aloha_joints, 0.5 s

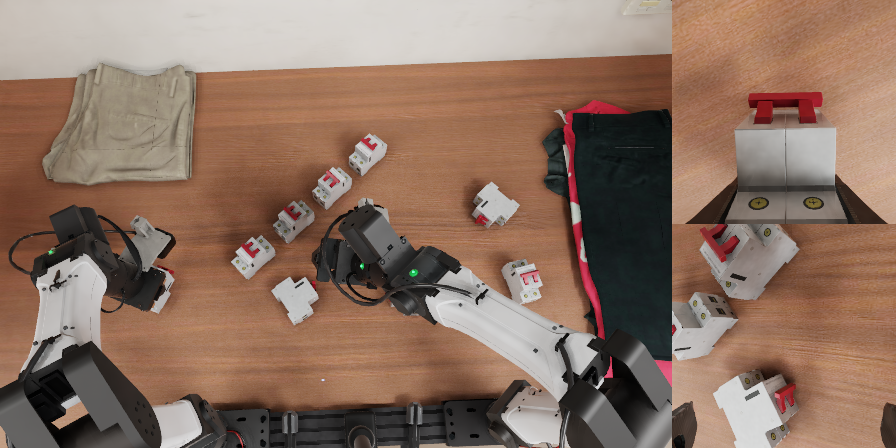R joints 42 86 52 -22 -4 48, 269 15 112, 37 44 -82, 1 -88 -47, 90. L joints 27 88 53 -50 6 50, 246 353 66, 13 -6 -99, -41 -91 0, 36. Camera 28 24 904, 36 0 -93, -4 -100 -1
[0.463, 1.535, 0.922, -0.872, 0.103, 0.877, 0.40, 0.741, 1.496, 0.909, -0.382, -0.070, 0.842, 0.98]

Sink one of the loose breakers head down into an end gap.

[0.463, 1.532, 0.920, -0.863, 0.130, 0.894, 0.27, 0.421, 1.374, 0.860, -0.752, -0.343, 1.377, 0.98]
